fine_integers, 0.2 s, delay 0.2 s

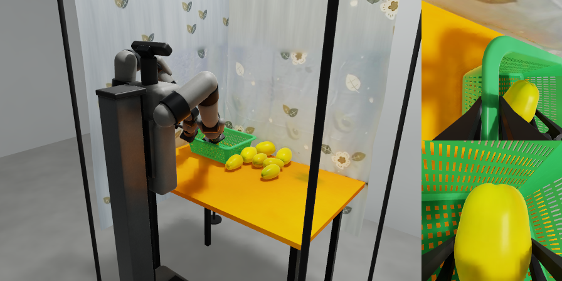R 587 209 50, 48 62 -62, 87 -28 39, 67. L 460 249 104, 63 48 -62, 71 -3 70, 16. Camera -812 -937 720, 72 60 -34, 64 -77 0
58657,20883,4966,-20171,-17675,-12791,6688,46043,24948,10409,17145,20383,12649,1559

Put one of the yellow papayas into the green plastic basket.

58623,20801,4859,-20225,-17637,-12773,8162,46022,24967,10396,17135,20383,12650,917
